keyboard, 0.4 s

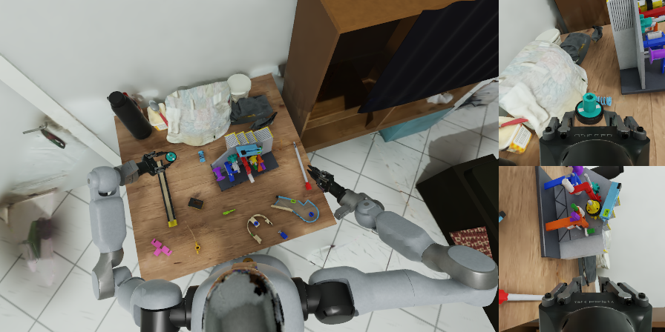R 243 1091 402, -63 28 73, -2 -94 34, 26. L -360 1093 458, 53 63 57, 50 31 -81, 47. Camera 1264, -1 93 36, 100 1 0

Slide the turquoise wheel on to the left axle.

L> d37 r30 s24 i1 e14 j9 x45
